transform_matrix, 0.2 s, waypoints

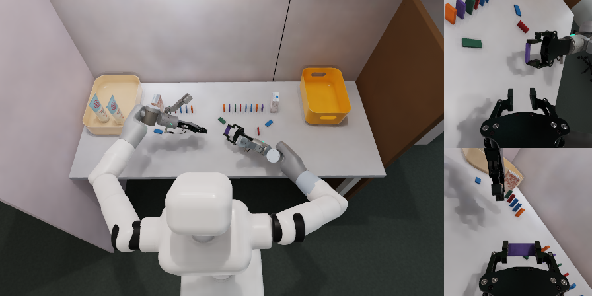R 534 -96 87, 62 78 -10, 67 -45 60, 43. L 532 28 109, 4 -84 -54, -75 -38 54, 27. Camera -193 -46 1184, 50 -1 -87, -3 -100 -1
right matrix: -0.418 0.666 0.618 0.534 0.437 -0.450 0.779 -0.096 0.797 0.596 -0.103 0.087; gripper: 0.043
left matrix: 0.661 -0.749 0.043 0.532 -0.378 -0.382 -0.843 0.028 0.649 0.541 -0.535 0.109; gripper: 0.027

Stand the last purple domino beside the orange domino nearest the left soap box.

right matrix: -0.534 0.681 0.502 0.530 0.409 -0.312 0.858 -0.080 0.740 0.663 -0.112 0.089; gripper: 0.000
left matrix: 0.666 -0.746 -0.003 0.529 -0.406 -0.359 -0.841 0.016 0.626 0.561 -0.542 0.107; gripper: 0.026
